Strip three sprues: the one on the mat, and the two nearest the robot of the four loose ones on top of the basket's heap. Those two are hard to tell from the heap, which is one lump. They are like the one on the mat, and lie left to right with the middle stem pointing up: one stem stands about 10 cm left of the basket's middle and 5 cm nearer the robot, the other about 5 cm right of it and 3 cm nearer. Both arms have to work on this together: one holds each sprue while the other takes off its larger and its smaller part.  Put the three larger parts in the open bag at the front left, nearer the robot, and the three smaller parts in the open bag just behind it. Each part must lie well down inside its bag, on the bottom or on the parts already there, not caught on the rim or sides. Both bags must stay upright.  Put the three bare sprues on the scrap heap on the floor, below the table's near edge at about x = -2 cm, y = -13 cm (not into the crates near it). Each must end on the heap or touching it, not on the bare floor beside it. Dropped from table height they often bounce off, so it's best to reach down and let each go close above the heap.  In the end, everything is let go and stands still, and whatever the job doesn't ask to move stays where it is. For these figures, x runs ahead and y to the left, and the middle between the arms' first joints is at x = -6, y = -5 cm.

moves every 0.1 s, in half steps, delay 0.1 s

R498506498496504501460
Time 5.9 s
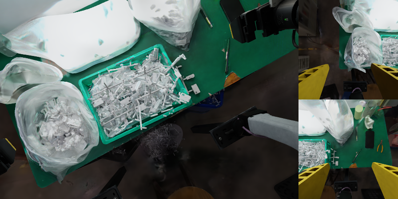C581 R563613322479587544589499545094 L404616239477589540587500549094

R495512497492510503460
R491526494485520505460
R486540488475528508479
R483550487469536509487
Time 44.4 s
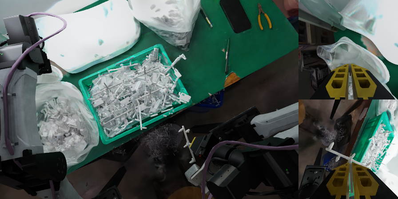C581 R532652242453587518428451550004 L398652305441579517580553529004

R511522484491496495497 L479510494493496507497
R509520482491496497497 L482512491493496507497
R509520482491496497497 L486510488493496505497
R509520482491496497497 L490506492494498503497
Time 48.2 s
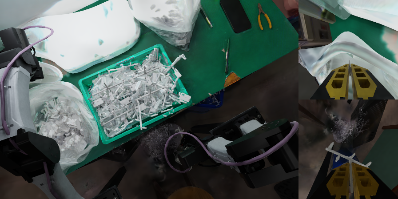C581 R539721242478597512418476551004 L381673303440580504578557528004

R470580491490500504497
R465580488489500506497
R468580489490500504497
R478584492492498501497
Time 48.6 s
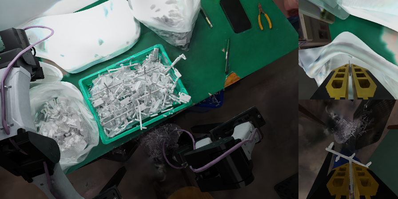C581 R538735242480598509417478552004 L381673303441580504578556528004

R483586495494498499497
R492586499493498497497
R492586501493500495497
R501588504495500493497
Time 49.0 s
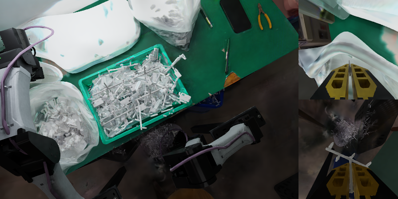C581 R535749241481598507417480552004 L381673303441580504578556528004

R503590504496498490497
R507590505496498490497
R512590508496498489497
R516590509498500488497
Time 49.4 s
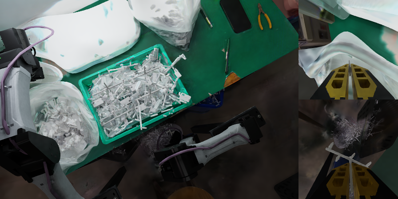C581 R533763241483598505417483553004 L381673303441580504578556528004

R518592509498498486497
R520592509498498486497
R522592510497498484497
R529592513499500482497
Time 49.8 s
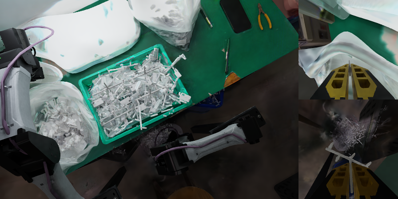C581 R531777241484599503416485553004 L381673303441580504578556528004

R535594514499500480497
R539594515500500480497
R541594515500498478497
R544592517500498478497
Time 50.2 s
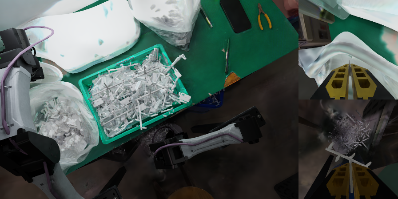C581 R529792241486599501416488553004 L381673303441580504578556528004

R544584517498498478497
R546564516500500478497
R547554514500500480497
R547548512500498480497
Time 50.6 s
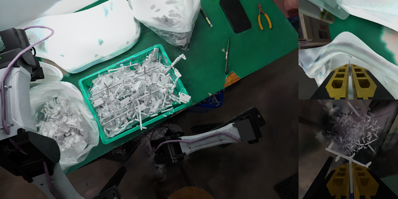C581 R529804241490599501415491553004 L381673303441580504578556528004

R545546512499500482497
R547542514499500482497
R547534516501500482497
R545530514501500484497
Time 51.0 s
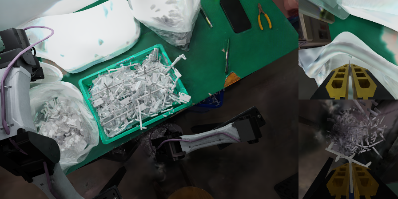C581 R529809241492600500415493552004 L381673303441580504578556528004

R545528512501500484497
R543528513499500484497
R545528514499500484497
R545524514499500484497
